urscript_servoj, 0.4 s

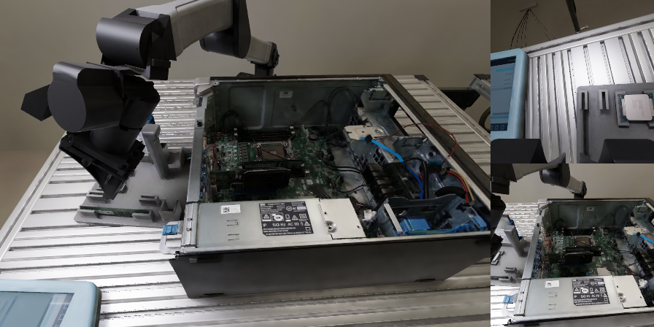R joints -1 153 157 -66 30 66, 589 -61 99, 38 -50 -78, -91 -33 -24, 16. Camera 747 245 451, -64 -26 -73, -39 92 2
servoj([-0.0207, 2.6757, 2.7317, -1.1567, 0.5173, 1.1507])
rq_move(200)

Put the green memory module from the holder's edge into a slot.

servoj([-0.0233, 2.7433, 2.7549, -1.1582, 0.5412, 1.1484])
rq_move(199)
